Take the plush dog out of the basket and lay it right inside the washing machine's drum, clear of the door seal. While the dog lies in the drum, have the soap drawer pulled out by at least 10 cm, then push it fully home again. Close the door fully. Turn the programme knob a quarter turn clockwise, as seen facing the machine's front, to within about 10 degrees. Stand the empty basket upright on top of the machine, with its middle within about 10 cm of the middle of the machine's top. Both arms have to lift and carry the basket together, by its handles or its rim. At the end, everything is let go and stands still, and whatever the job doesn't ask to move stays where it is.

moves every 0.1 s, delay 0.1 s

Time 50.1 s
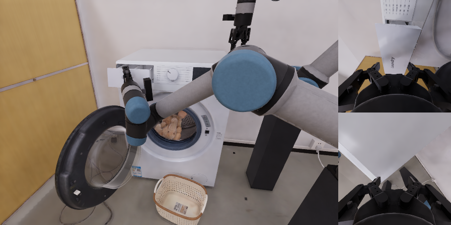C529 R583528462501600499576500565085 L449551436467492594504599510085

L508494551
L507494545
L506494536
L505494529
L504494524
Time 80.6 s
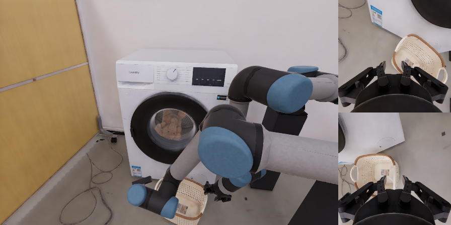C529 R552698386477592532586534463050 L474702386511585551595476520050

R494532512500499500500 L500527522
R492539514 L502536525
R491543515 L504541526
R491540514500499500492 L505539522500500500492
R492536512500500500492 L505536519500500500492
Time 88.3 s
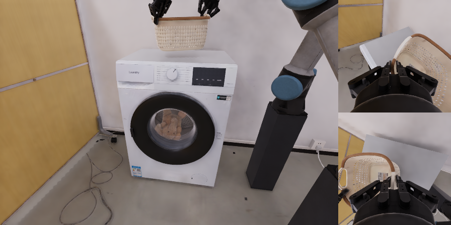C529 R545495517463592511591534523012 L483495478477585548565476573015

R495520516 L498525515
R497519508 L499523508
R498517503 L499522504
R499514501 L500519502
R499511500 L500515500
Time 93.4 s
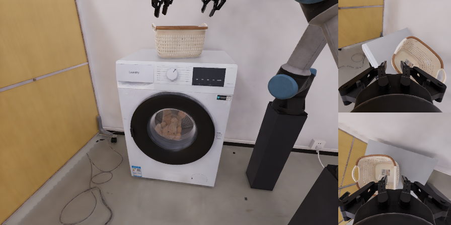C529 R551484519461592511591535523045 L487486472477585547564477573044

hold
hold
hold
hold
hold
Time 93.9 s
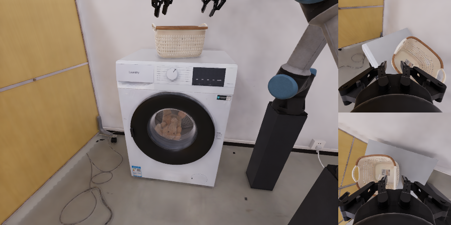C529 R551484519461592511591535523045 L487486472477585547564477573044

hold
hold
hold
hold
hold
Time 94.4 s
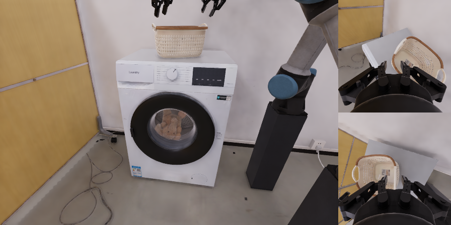C529 R551484519461592511591535523045 L487486472477585547564477573044

hold
hold
hold
hold
hold
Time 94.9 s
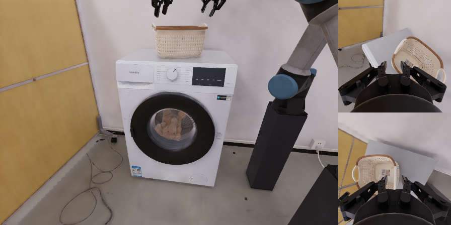C529 R551484519461592511591535523045 L487486472477585547564477573044

done
